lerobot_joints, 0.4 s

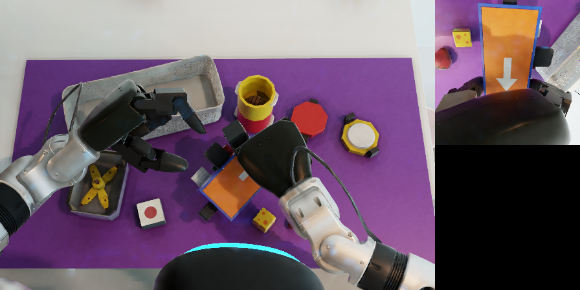R joints -30 -38 62 -21 -65 33 12, 299 -20 101, 29 16 -94, 53 79 30, 61, tips -32 46 137, -34 118 128, -56 41 57. L joints -38 68 -61 4 -30 -46 9, 259 69 229, -25 -91 -33, 67 -41 61, 40, tips 4 58 133, 6 107 136, 44 42 57. Camera 13 6 855, 37 4 -93, 8 -100 -1
{"right_j1.pos": -29.7, "right_j2.pos": -38.2, "right_j3.pos": 61.6, "right_j4.pos": -20.7, "right_j5.pos": -65.5, "right_j6.pos": 33.2, "right_j7.pos": 12.1, "right_grip.pos": 65, "right_thumb_x.pos": -32.0, "right_thumb_y.pos": 46.3, "right_thumb_z.pos": 136.8, "right_index_x.pos": -34.4, "right_index_y.pos": 118.0, "right_index_z.pos": 128.4, "right_middle_x.pos": -56.4, "right_middle_y.pos": 40.5, "right_middle_z.pos": 56.8, "left_j1.pos": -37.9, "left_j2.pos": 67.9, "left_j3.pos": -60.9, "left_j4.pos": 4.4, "left_j5.pos": -30.4, "left_j6.pos": -46.3, "left_j7.pos": 9.3, "left_grip.pos": 42, "left_thumb_x.pos": 4.4, "left_thumb_y.pos": 58.4, "left_thumb_z.pos": 132.8, "left_index_x.pos": 5.8, "left_index_y.pos": 106.6, "left_index_z.pos": 135.7, "left_middle_x.pos": 43.5, "left_middle_y.pos": 42.3, "left_middle_z.pos": 57.2}

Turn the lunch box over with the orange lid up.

{"right_j1.pos": -38.2, "right_j2.pos": -33.6, "right_j3.pos": 61.8, "right_j4.pos": -11.9, "right_j5.pos": -57.0, "right_j6.pos": 30.2, "right_j7.pos": 28.1, "right_grip.pos": 19, "right_thumb_x.pos": -32.0, "right_thumb_y.pos": 46.3, "right_thumb_z.pos": 136.8, "right_index_x.pos": -34.5, "right_index_y.pos": 118.2, "right_index_z.pos": 128.4, "right_middle_x.pos": -56.4, "right_middle_y.pos": 40.5, "right_middle_z.pos": 56.8, "left_j1.pos": -37.9, "left_j2.pos": 67.9, "left_j3.pos": -60.9, "left_j4.pos": 4.4, "left_j5.pos": -30.4, "left_j6.pos": -46.3, "left_j7.pos": 9.3, "left_grip.pos": 50, "left_thumb_x.pos": 4.2, "left_thumb_y.pos": 59.1, "left_thumb_z.pos": 132.7, "left_index_x.pos": 5.7, "left_index_y.pos": 105.8, "left_index_z.pos": 135.6, "left_middle_x.pos": 43.5, "left_middle_y.pos": 42.3, "left_middle_z.pos": 57.1}
